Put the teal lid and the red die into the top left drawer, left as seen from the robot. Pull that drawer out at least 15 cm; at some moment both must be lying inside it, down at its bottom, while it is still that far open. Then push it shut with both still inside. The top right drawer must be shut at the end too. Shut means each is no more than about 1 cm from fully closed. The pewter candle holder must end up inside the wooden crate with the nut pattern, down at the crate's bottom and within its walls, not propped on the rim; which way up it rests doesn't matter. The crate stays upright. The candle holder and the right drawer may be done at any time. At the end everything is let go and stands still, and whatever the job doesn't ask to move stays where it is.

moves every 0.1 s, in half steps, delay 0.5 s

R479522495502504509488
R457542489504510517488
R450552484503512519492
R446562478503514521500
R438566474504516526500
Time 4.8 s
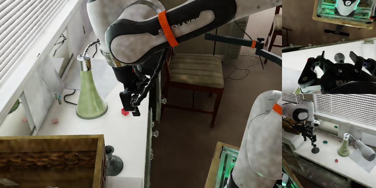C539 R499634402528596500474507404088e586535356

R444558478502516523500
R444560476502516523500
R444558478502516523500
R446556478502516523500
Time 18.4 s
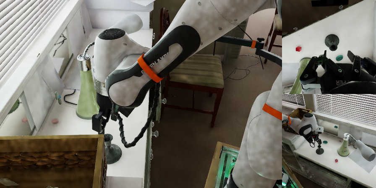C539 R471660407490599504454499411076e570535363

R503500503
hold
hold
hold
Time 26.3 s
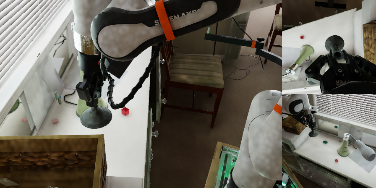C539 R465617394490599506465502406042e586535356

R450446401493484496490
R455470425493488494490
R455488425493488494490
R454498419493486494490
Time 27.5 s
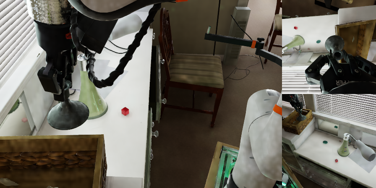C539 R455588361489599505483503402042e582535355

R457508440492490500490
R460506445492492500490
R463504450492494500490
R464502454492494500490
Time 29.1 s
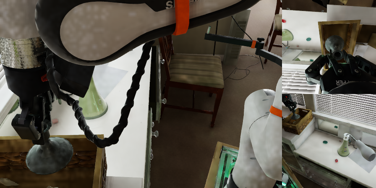C539 R449594339490599503495503400042e575535354

R493500494
hold
R505498503
R507498504
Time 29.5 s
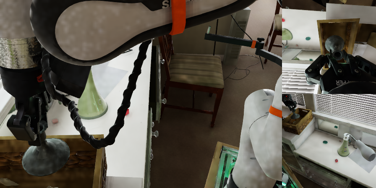C539 R447594337490599502495502400042e573535354

R507498504
R510498502
R510498502
R508498502
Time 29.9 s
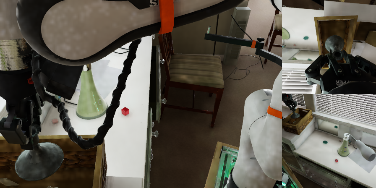C539 R445594336490599500496500400042e571535355

R506498501
R505498503
R503500503
hold
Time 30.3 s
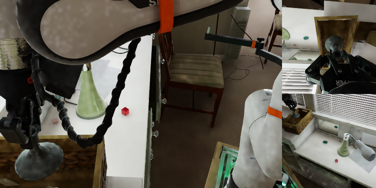C539 R445594336490600500495500400042e571535354

hold
hold
hold
hold
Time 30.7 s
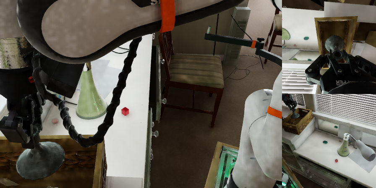C539 R446593336490600501495500400042e571535354

hold
hold
hold
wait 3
R497526495
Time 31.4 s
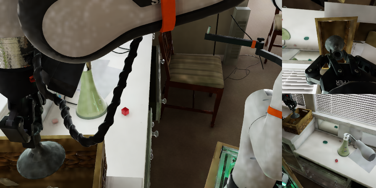C539 R446594336491600501496500400042e571535354

R496554493
R494574490
R494584490
R494584492
R494580492
R493576494
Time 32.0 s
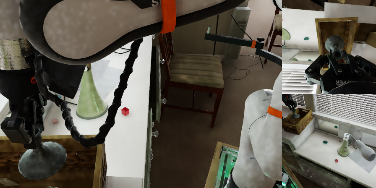C539 R446595336491600501496500400042e571535354

R492568492
R490554491
R488546491
R488538491
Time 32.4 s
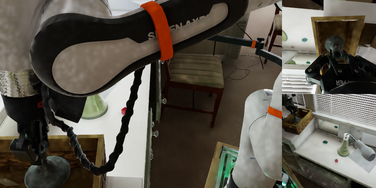C539 R446607336491600501496500400042e571535354

R488534491
R486530490
R486524488
R486522488
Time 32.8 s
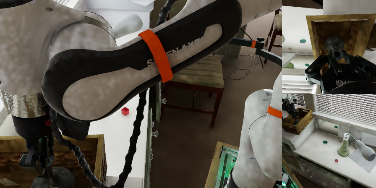C539 R447617336491600501496500400042e571535354

R486522488
R486524490
R486524490
R486518490
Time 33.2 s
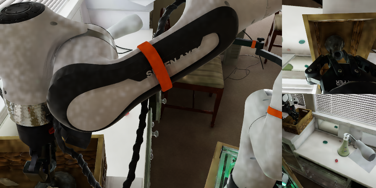C539 R447621336491600501496500400042e571535354

R486512490
R486508490
R484506490
R488504491
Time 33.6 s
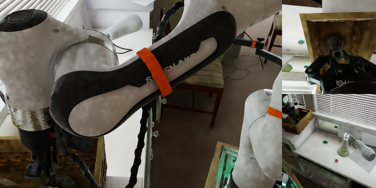C539 R447624336491600501496500400042e570535354

R489504493
R493500496
R494498499
R494498499
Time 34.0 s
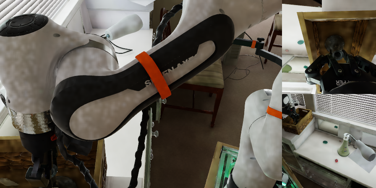C539 R447625336491600500497500400042e570535354

R496498499
hold
hold
hold
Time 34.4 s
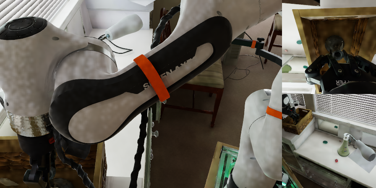C539 R446626335490600500496500400042e569535354

hold
hold
hold
hold
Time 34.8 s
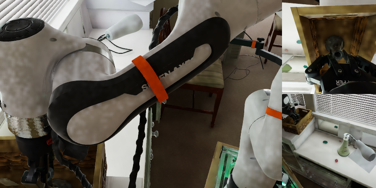C539 R445626335490599500496500400042e568535354

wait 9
R502500500500500500521
R502500500500500500521
R502500500500500500521
R502500500500500500514
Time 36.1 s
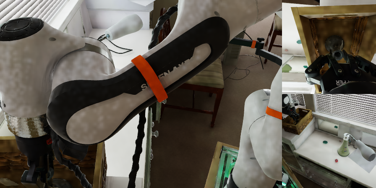C539 R445626335490600501496500400042e568535354

R504502501500500500505
R504504501
R504504501
R504504501
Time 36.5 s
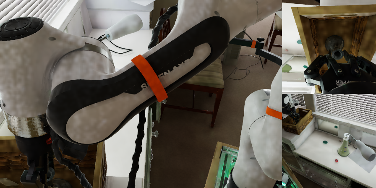C539 R445625335490600500496500400053e568535354

R502504500
R502504500
R502504500
R502504500
R502454500
R500402500
R504366517
R506346534
R512392559
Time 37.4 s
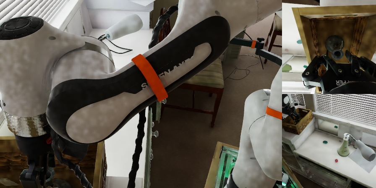C539 R445625335490600501496500400063e568535354

R514442576
R516486586496496499500
R510506566495496497500
R514516567495496497500
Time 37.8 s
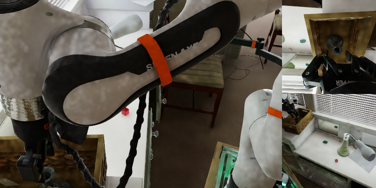C539 R446614337490600502494501400063e571535354

R518518568496496499500
R522518578496496499500
R519512564496496501500
R519514566495496503500
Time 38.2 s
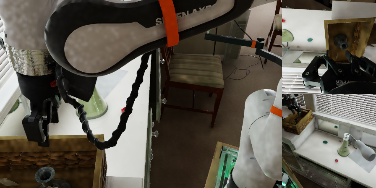C539 R449603348489599503494502400063e577535355

R518516568497496503500
R518520577497496505500
R511518564497496505500
R511526564497496505500
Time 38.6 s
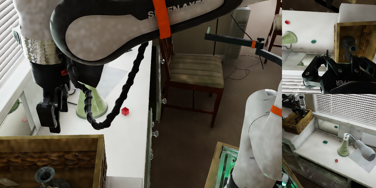C539 R452605360492600502494502400063e578535356

R512532567497496505500
R515538574499496506500
R512532561499496506500
R512538561499498506500
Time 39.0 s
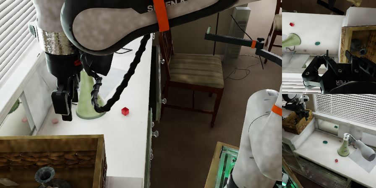C539 R456608371493600502494501400063e580535357

R514544561499500506500
R517552566497502503500
R513544555
R513550555
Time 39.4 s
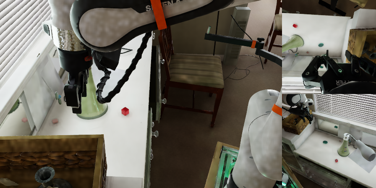C539 R459612382493600501494500400063e582535357

R511558554499500504500
R512568559499502504500
R506558549
R506562551
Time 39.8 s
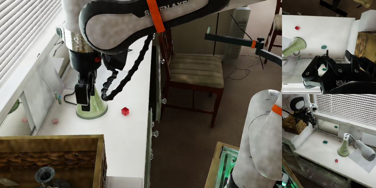C539 R463619391493600500492499400063e582535358

R507564553499500504500
R510572560500502502500
R505562553
R507564555500502502500
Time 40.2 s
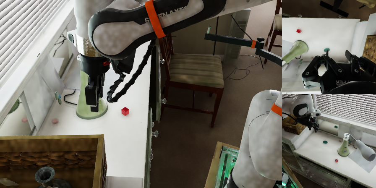C539 R467627398493600499490498401063e582535359

R508566558
R511572563500502502500
R507560553
R511562556
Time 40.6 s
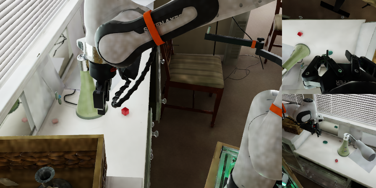C539 R470636405494600498488497401063e580535360

R514562559499502504500
R521568565497502503500
R515556555
R519556558497502503500
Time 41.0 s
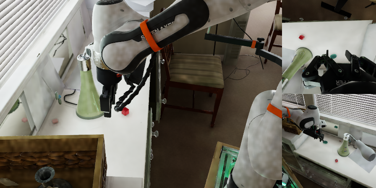C539 R474645412494600498486497401063e577535363

R522556561
R529560567499502504500
R523550557
R527550558499498506500
